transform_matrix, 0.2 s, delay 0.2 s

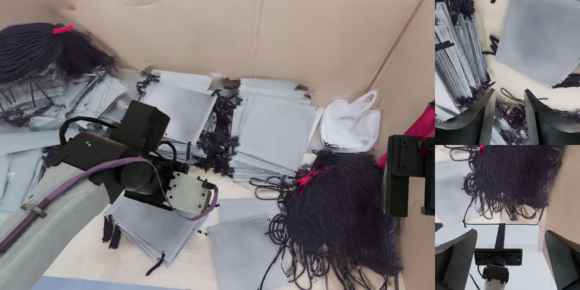R 280 -277 317, 48 0 -88, 0 -100 0, 87. L 343 147 165, 28 -18 -94, -93 20 -32, 36. Camera 110 -7 705, 52 5 -85, 9 -100 0
right matrix: 0.876 0.002 0.482 0.280 0.003 -1.000 -0.002 -0.277 0.482 0.004 -0.876 0.317; gripper: 0.087
left matrix: -0.247 -0.926 0.285 0.343 -0.962 0.201 -0.182 0.147 0.112 -0.319 -0.941 0.165; gripper: 0.036

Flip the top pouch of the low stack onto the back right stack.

left matrix: -0.493 -0.850 0.186 0.383 -0.870 0.479 -0.117 0.121 0.010 -0.219 -0.976 0.076
